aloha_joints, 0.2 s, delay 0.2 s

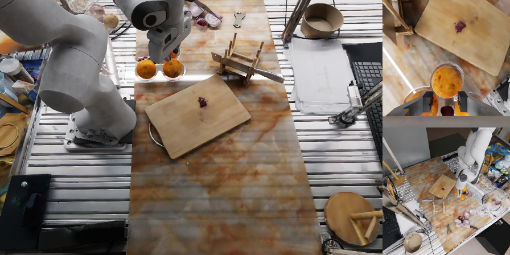R joints -7 -13 64 -169 25 154 111, 223 -203 121, -10 5 -99, -83 55 11, 36. Camera -375 -280 827, 40 1 -92, 0 -100 -1
[-0.124, -0.227, 1.109, -2.944, 0.428, 2.694, 1.934, 0.46]

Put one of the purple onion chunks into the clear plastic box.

[-0.565, -0.092, 1.099, -2.976, 0.199, 2.888, 2.211, 0.47]
